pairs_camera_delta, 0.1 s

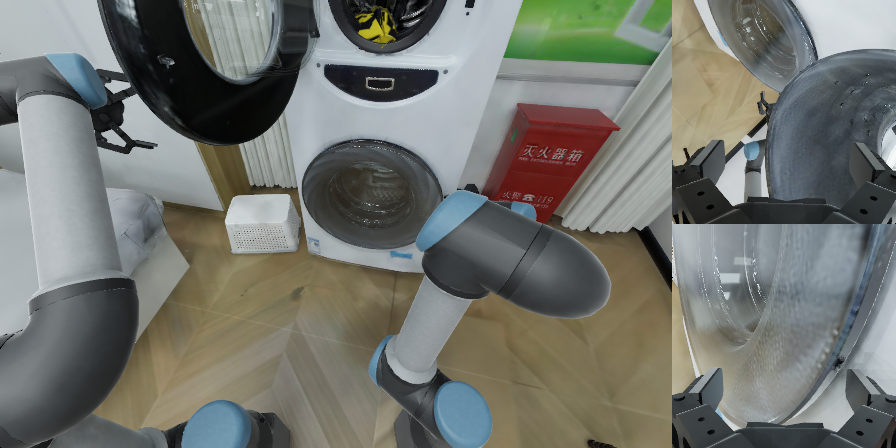R 358 -54 1018, -45 -13 89, 59 -79 18, 85. L -367 -208 600, 81 7 58, 20 -97 -16, 85. Camera 1231, -3 -68 -73

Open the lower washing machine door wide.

R: position x=-11 y=+2 z=+2 rotation rx=-0.1 ry=+0.0 rz=+0.1 grip=+1 | L: position x=+0 y=+0 z=+0 grip=+1
